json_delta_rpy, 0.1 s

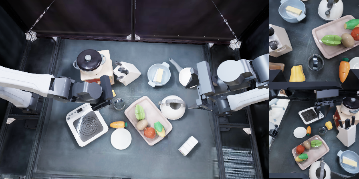R -24 -227 288, -5 74 -67, 100 7 1, 74. L 9 100 113, 18 -63 -75, -97 -25 -2, 41. Camera -236 -22 917, 35 -1 -94, 1 -100 1

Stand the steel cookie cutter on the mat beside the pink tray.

{"left": {"position": {"x": 0.2, "y": -0.1, "z": 0.4}, "rotation": {"roll": -0.1, "pitch": 0.0, "yaw": 0.0}, "grip": 0.55}}
